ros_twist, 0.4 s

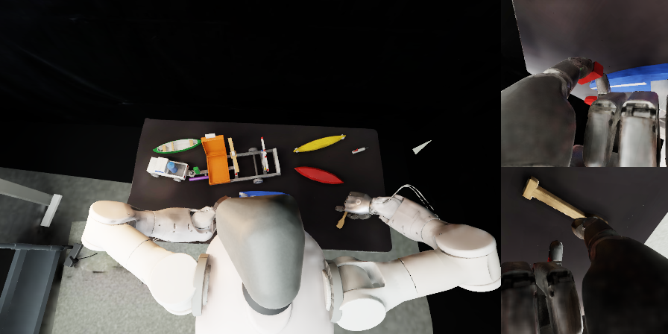R 272 -363 41, -3 -1 -100, -58 -82 3, 24, tips -42 -81 193, -39 -114 197, -20 -80 98, 0 -81 92, 18 -88 81. L 243 68 50, -10 -49 -87, 96 -28 4, 11, tips -38 86 187, -37 110 193, -16 79 100, 3 80 94, 21 85 83. Camera 67 45 1156, 34 1 -94, 4 -100 0

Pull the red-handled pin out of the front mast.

right_twist: {linear: {x: 0.000, y: 0.000, z: 0.000}, angular: {x: 0.00, y: 0.00, z: 0.00}}
right_gripper: {position: 0.023}
right_thumb: {thumb_x: 0.000, thumb_y: 0.000, thumb_z: 0.000}
right_index: {index_x: 0.000, index_y: 0.000, index_z: 0.000}
right_middle: {middle_x: 0.000, middle_y: 0.000, middle_z: 0.000}
right_ring: {ring_x: 0.000, ring_y: 0.000, ring_z: 0.000}
right_little: {little_x: 0.000, little_y: 0.000, little_z: 0.000}
left_twist: {linear: {x: -0.033, y: -0.023, z: -0.073}, angular: {x: -0.01, y: 0.03, z: -0.02}}
left_gripper: {position: 0.000}
left_thumb: {thumb_x: 0.000, thumb_y: 0.000, thumb_z: 0.000}
left_index: {index_x: 0.000, index_y: 0.000, index_z: 0.000}
left_middle: {middle_x: 0.000, middle_y: 0.000, middle_z: 0.000}
left_ring: {ring_x: 0.000, ring_y: 0.000, ring_z: 0.000}
left_little: {little_x: 0.000, little_y: 0.000, little_z: 0.000}
